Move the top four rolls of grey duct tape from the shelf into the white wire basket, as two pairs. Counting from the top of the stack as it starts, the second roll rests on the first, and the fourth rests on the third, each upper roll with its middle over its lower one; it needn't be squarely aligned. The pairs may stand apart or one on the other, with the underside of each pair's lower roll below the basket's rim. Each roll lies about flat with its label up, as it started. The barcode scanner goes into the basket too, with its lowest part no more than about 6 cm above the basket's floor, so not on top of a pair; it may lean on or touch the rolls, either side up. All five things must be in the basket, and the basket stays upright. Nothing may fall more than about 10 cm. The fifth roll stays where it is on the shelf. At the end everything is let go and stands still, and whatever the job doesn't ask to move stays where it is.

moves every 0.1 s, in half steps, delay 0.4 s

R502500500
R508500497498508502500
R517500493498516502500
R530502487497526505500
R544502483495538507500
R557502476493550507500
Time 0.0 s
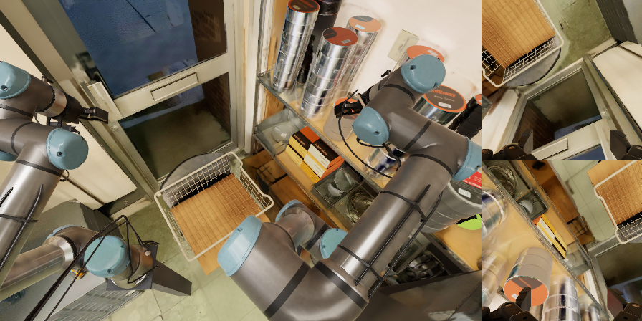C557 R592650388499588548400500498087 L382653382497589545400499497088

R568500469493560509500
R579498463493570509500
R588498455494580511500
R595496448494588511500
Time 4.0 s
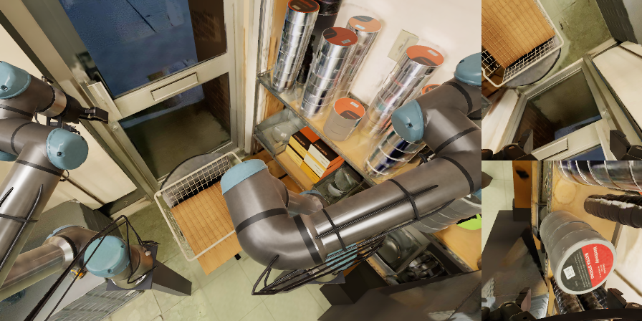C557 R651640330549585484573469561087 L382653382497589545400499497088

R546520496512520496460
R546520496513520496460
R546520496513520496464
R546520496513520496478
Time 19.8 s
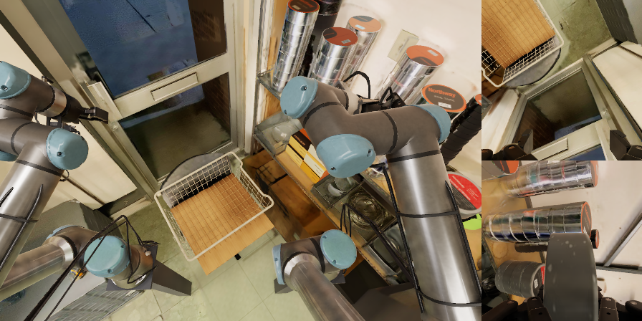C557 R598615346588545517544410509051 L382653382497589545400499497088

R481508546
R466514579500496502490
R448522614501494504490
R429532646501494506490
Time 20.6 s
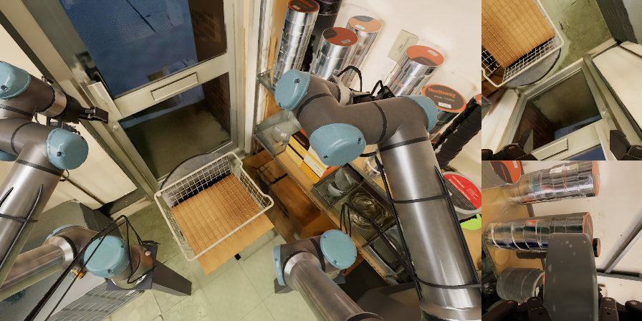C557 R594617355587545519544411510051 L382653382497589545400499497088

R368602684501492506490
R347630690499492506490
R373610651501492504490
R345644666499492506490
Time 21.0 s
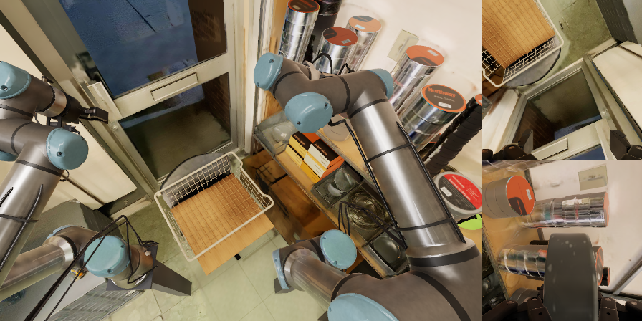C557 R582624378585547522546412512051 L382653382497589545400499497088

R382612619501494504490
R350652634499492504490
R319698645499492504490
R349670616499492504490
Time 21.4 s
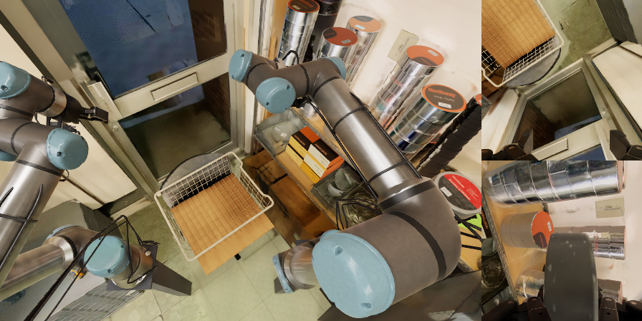C557 R566637400584549524547413514051 L382653382497589545400499497088

R319716619499492504490
R366666583499494504490
R337716584499494504490
R376668559
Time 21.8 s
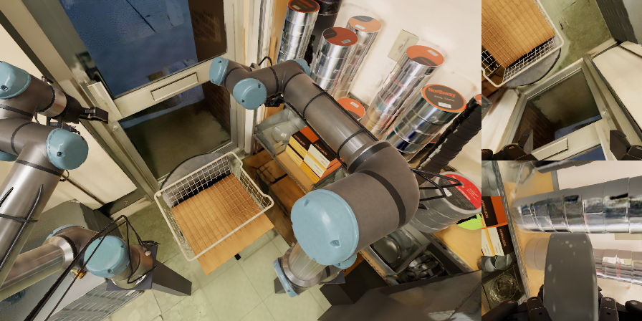C557 R549654416582551527548414515051 L382653382497589545400499497088

R345724558499494504490
R381676540
R352734537500494502490
R386684523
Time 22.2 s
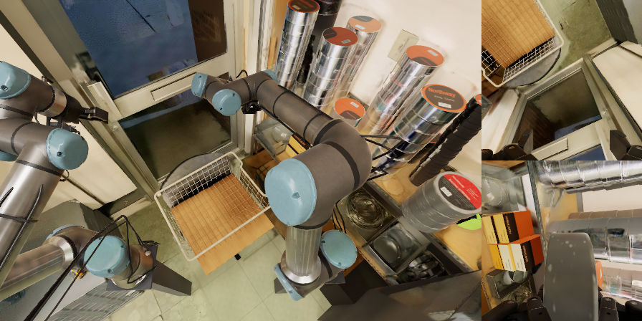C557 R530677429580552529549415517051 L382653382497589545400499497088

R362742513500494502490
R395688505
R377746492498494502490
R407692489
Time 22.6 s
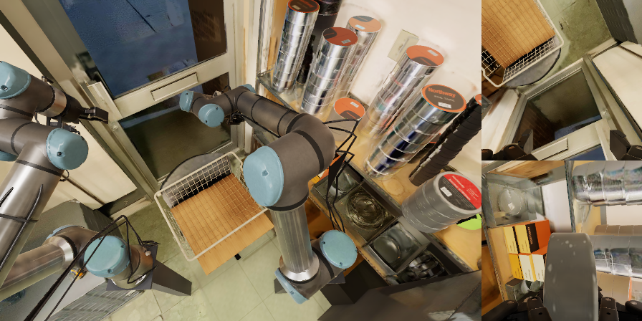C557 R514701435579553530550415519051 L382653382497589545400499497088

R392746471
R419690475
R408742456498496500490
R431686463
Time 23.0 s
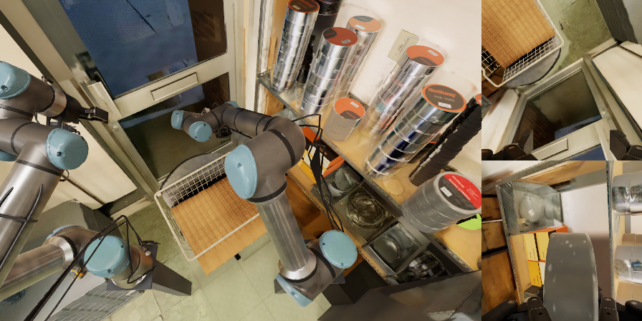C557 R500727436578554532550416520051 L382653382497589545400499497088

R426734443498494500490
R426766423500494500490
R442720433
R448740417
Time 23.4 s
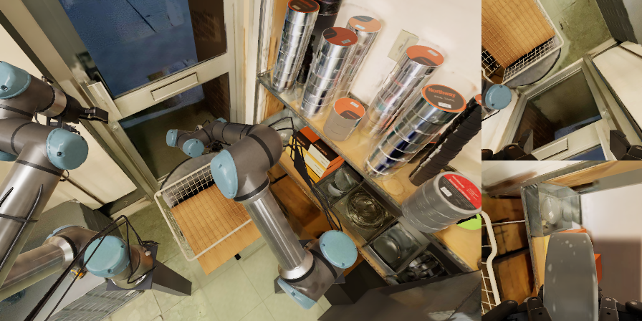C557 R488753433577554533550416521051 L382653382497589545400499497088

R458744408500496500490
R469692424
R478696416
R486686415500496500490
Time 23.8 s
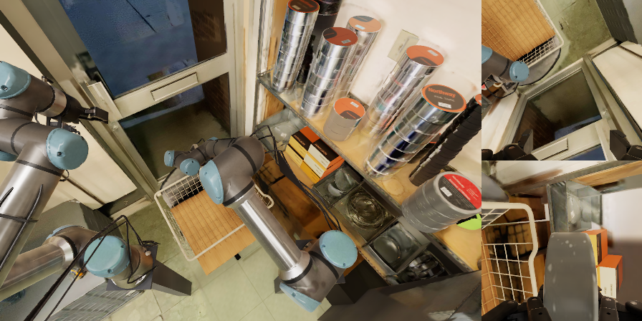C557 R480781426577554535549416522051 L382653382497589545400499497088

R492678416
R495656424
R498618439
R499578460
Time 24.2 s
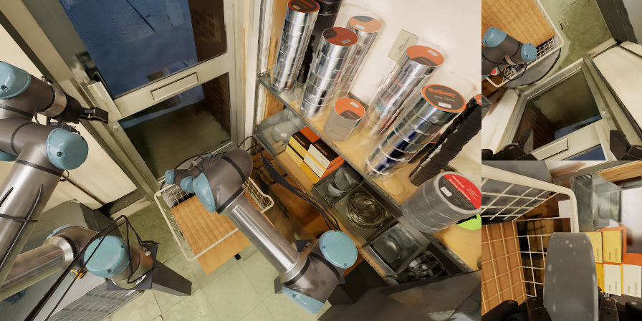C557 R476806417576554536549416523051 L382653382497589545400499497088

R500546474
R500524486
R501512492
R499506494
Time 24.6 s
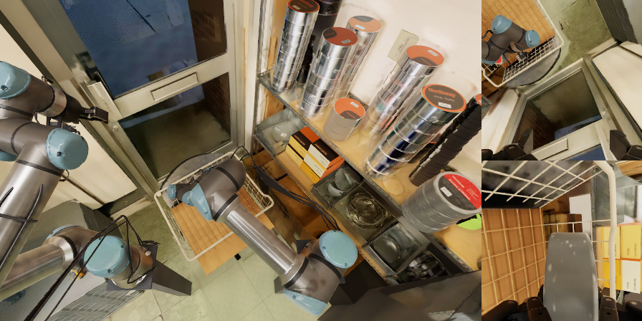C557 R475825408576554537549416524051 L382653382497589545400499497088

R499504496
R499504496
hold
hold
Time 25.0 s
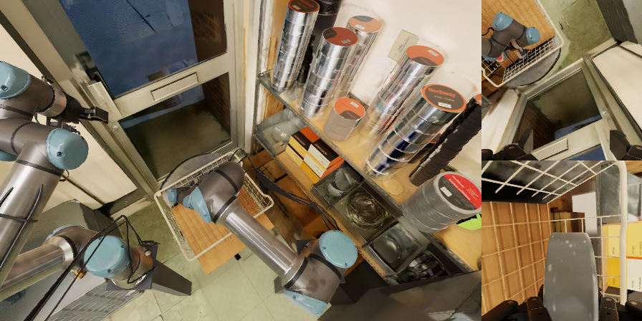C557 R475829406576554537549416524051 L382653382497589545400499497088

hold
hold
hold
R507508503
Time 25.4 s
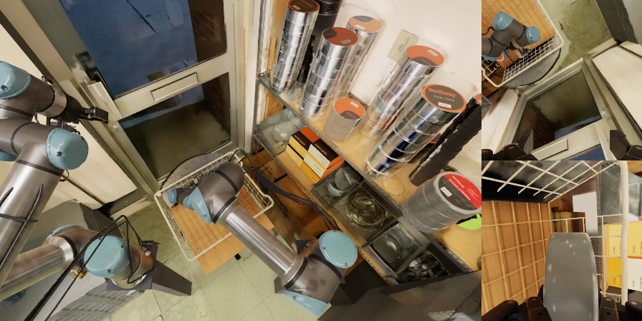C557 R475830405576554537549416524051 L382653382497589545400499497088

R511518506
R518528509
R522536513
R523540514
R520536513
R522536513
R522536513
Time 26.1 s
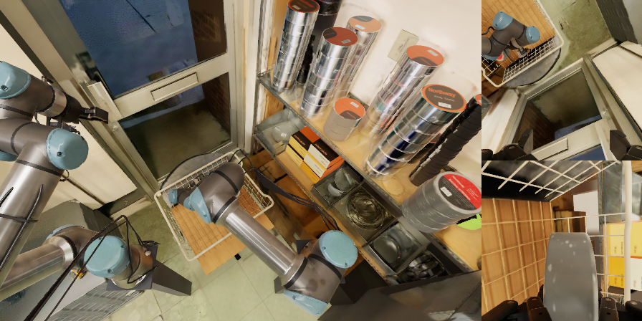C557 R476832405576554537549416524051 L382653382497589545400499497088

R523538514
R525540514498498500490
R525542514
R522536513
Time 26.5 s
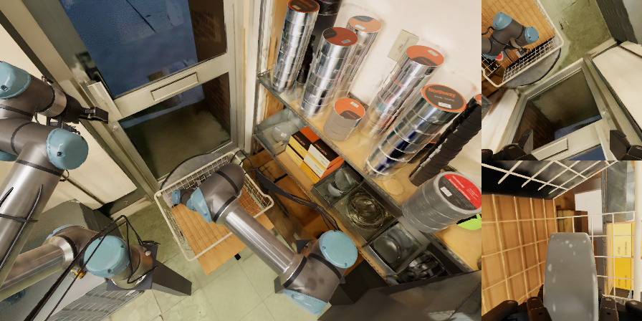C557 R479836407576554537549416524051 L382653382497589545400499497088

R516526510
R511516508
R502520502500500500536
R497530496500502500536
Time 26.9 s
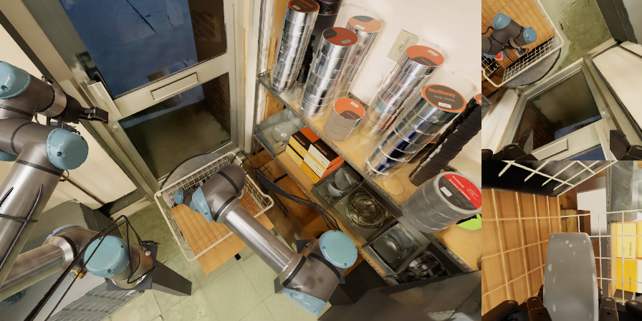C557 R481841408575554537549416524051 L382653382497589545400499497088

R491538493500502500536
R486546488500502500536
R484546488500500500530
R482538491500500500516
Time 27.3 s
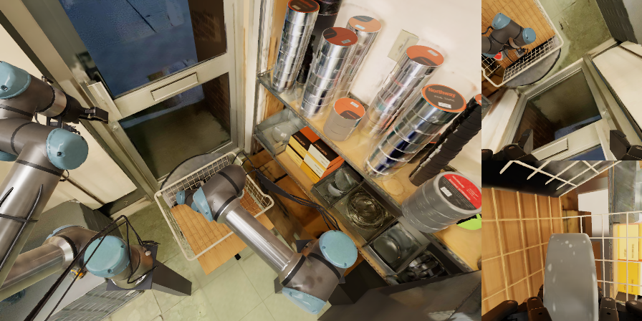C557 R482843409575554537548416525051 L382653382497589545400499497088

R476530488
R471520485
R465514482
R460510480
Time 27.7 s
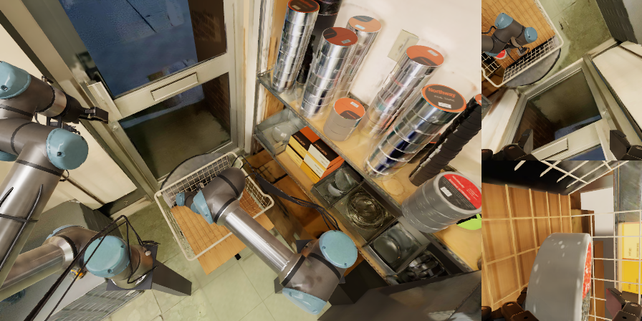C557 R481848408575554537549416524086 L382653382497589545400499497088

R458508479
R456506479
R458506479
R469458485
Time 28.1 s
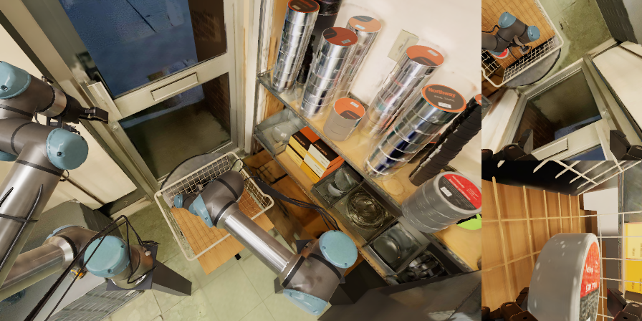C557 R478851406575554537549416524087 L382653382497589545400499497088

R480414489
R489370494
R492336499
R496366499
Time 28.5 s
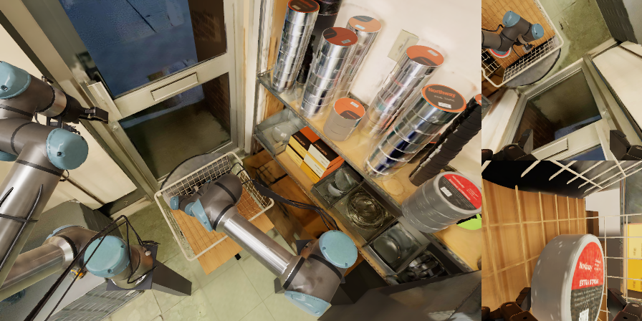C557 R472851404575554537549416524087 L382653382497589545400499497088

R498404500
R500444500
R500470500
R500484500
